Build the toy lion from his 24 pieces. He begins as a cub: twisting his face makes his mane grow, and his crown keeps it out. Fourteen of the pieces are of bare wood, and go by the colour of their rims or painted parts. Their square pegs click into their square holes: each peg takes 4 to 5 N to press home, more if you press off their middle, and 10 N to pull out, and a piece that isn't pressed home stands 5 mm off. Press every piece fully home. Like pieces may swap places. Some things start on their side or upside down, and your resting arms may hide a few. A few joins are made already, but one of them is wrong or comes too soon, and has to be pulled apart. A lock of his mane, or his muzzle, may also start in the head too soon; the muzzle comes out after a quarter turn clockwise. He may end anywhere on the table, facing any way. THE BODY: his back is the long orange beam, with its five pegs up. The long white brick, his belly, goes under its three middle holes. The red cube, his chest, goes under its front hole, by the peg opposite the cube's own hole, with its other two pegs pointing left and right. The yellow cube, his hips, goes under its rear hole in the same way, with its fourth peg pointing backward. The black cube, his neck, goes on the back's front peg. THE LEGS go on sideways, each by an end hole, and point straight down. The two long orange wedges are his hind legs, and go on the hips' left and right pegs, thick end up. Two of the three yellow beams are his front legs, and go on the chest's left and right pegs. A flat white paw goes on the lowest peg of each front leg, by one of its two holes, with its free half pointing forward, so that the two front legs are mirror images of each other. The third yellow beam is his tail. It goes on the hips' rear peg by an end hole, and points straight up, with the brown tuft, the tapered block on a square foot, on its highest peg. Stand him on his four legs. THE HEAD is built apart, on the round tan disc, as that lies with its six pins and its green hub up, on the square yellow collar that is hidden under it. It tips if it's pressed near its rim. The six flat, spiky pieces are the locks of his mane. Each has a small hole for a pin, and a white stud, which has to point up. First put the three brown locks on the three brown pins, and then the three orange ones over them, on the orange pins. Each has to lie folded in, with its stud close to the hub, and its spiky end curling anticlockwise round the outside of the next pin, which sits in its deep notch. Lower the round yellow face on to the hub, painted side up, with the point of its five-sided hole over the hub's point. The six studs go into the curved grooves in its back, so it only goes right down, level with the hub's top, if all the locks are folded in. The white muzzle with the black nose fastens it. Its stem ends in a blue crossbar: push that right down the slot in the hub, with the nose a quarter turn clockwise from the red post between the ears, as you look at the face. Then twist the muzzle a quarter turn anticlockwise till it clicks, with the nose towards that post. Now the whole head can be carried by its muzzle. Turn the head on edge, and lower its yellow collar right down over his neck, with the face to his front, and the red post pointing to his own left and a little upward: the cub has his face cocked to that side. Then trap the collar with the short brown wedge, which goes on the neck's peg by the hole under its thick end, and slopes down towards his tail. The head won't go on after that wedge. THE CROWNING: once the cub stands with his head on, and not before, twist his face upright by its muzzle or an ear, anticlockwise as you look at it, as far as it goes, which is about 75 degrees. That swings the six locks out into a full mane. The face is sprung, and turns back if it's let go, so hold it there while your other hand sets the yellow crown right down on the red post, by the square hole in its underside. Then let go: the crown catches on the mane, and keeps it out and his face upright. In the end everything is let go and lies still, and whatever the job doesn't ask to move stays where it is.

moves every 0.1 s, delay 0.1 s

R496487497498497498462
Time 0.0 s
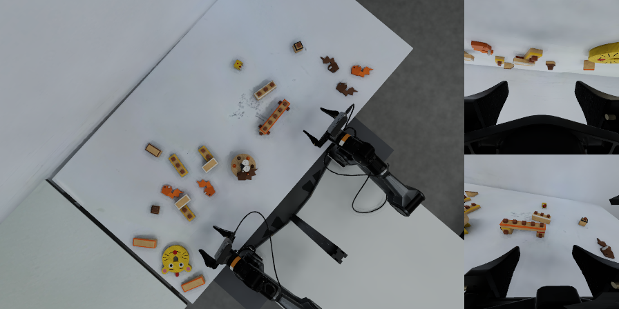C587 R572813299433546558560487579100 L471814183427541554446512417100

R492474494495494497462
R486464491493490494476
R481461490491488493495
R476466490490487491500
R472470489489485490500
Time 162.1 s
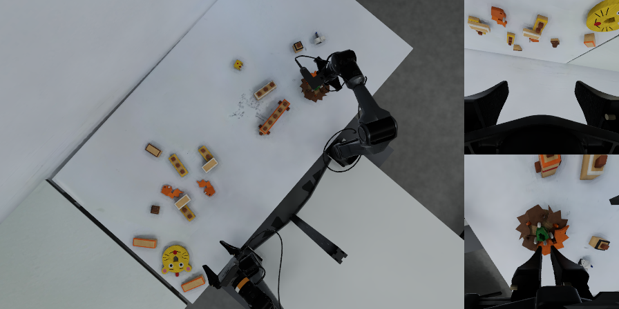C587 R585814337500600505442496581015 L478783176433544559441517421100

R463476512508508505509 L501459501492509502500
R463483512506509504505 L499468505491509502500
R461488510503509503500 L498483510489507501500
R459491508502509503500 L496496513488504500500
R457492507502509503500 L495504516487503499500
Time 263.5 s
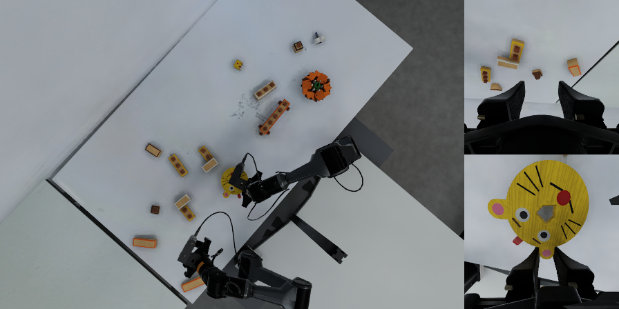C587 R514825232499600497545504589025 L456797180451580534449506414050

R494470543497521505490
R497480544498521503490
R500488533499516501490
R502490532499516500490
R502489536499518501490
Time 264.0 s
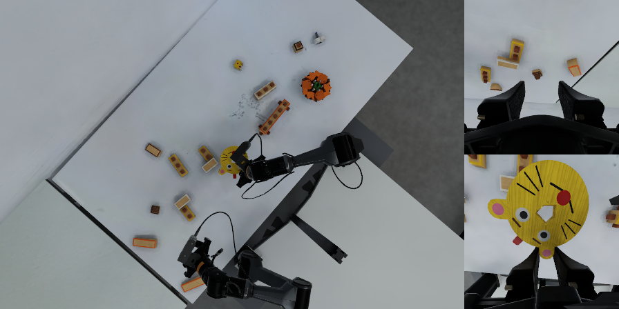C587 R511815249492600495566509575025 L456797180451580534449506414050

R503490529499515501490
R504489533499517501490
R505489537500518501490
R505490529500515501490
R507490532500517502490
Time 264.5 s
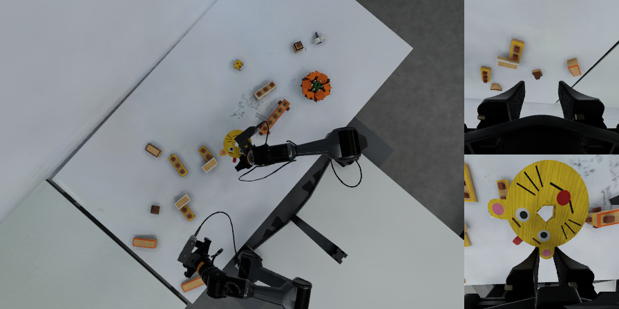C587 R511813262490599495581511558025 L456797180451580534449506414050

R509489536500518502490
R508491529500515502490
R509490533500516502490
R511490536500518502490
R509490529500515502490
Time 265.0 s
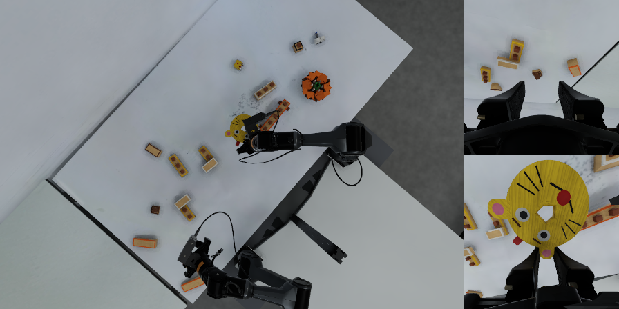C587 R514810275488599497591512539025 L456797180451580534449506414050

R511490531500517502490
R514490534501518502490
R512491526501514501490
R514492529501516501490
R517493534501519501490
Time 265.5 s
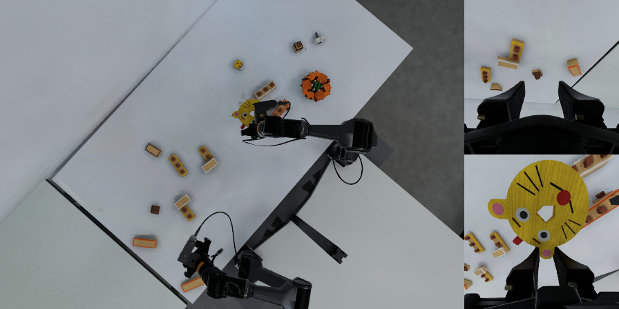C587 R518808288485599499597515518025 L456797180451580534449506414050

R514494526501515500490
R517495528500516499490
R521496531500518499490
R526497535500522498490
R529498536500524498490
